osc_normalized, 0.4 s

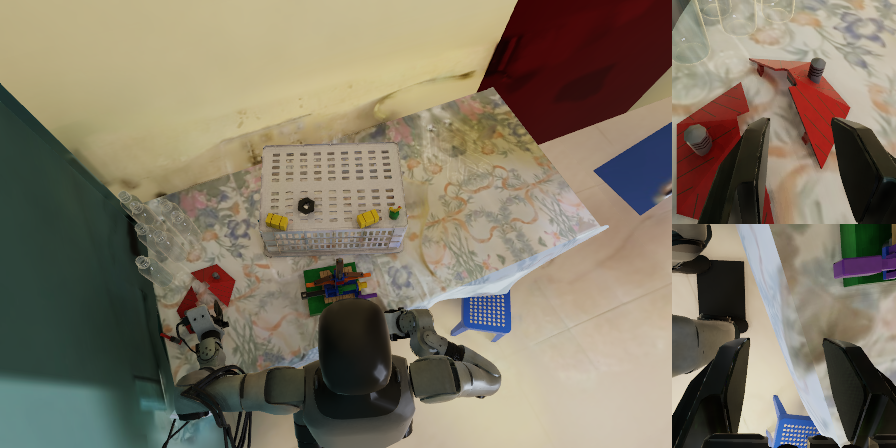R 155 -100 90, 14 35 -92, 99 -4 13, 40. L 238 376 89, 87 23 -44, 28 -96 7, 34. Camera -43 47 1163, 43 -3 -90, -6 -100 0

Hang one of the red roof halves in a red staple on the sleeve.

[0.010, 0.043, 0.007, 0.116, 0.091, -0.092, 0.03, -0.073, 0.110, -0.025, 0.010, 0.009, 0.188, 0.16]
